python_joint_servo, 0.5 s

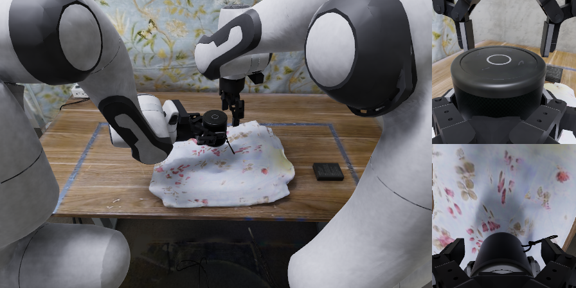R joints 20 5 0 -122 0 127 45, 518 -59 236, 0 0 -100, -94 -35 0, 85. L joints -2 9 -11 -143 -117 122 111, 504 -15 201, 42 -87 -27, -90 -43 -1, 76. Camera -180 -13 766, 73 0 -68, 1 -100 1
right.servo_j([0.347, 0.082, 0.006, -2.137, -0.003, 2.219, 0.788])
right.gripper.move(0.085)
left.servo_j([-0.029, 0.156, -0.186, -2.500, -2.047, 2.128, 1.936])
left.gripper.move(0.076)

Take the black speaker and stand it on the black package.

right.servo_j([0.344, 0.091, 0.007, -2.130, -0.003, 2.220, 0.785])
left.servo_j([-0.025, 0.156, -0.187, -2.503, -2.045, 2.124, 1.927])
left.gripper.move(0.036)
